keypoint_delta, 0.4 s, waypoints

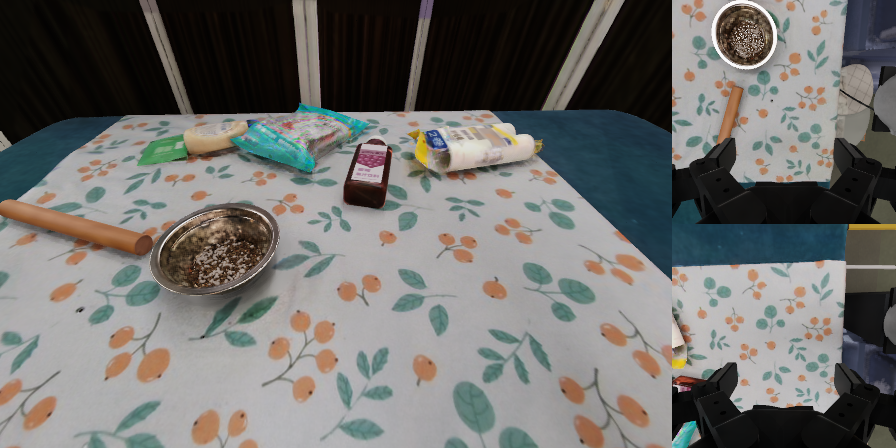R 238 -35 137, 0 100 -2, -2 -2 -100, 85. L -270 -25 137, 2 100 -5, 2 -5 -100, 85. Camera 270, 0 68 73, 100 1 0

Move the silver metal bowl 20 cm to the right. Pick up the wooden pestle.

R449527533499503447500495518 L481525519495503531504499474
